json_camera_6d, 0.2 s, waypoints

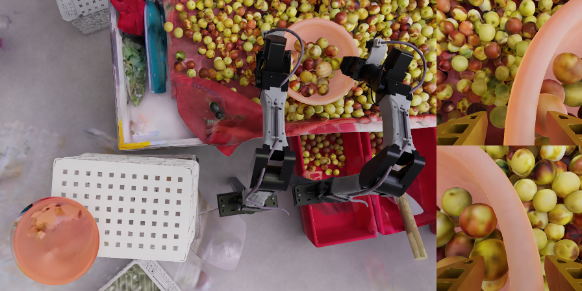R 437 -274 1099, -25 -56 79, 94 6 34, 46. L 186 -293 1085, 23 -52 82, 97 5 -24, 45. Camera 1312, 2 -1 -100
{"right": {"position": [0.437, -0.274, 1.099], "rotation": [0.239, -0.828, -0.507, 0.937, 0.060, 0.344], "gripper": 0.046}, "left": {"position": [0.186, -0.293, 1.085], "rotation": [-0.085, -0.850, -0.520, 0.969, 0.052, -0.243], "gripper": 0.045}}

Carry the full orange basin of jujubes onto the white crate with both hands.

{"right": {"position": [0.442, -0.276, 1.104], "rotation": [0.247, -0.831, -0.499, 0.942, 0.086, 0.324], "gripper": 0.038}, "left": {"position": [0.186, -0.293, 1.092], "rotation": [-0.087, -0.854, -0.512, 0.969, 0.048, -0.244], "gripper": 0.038}}
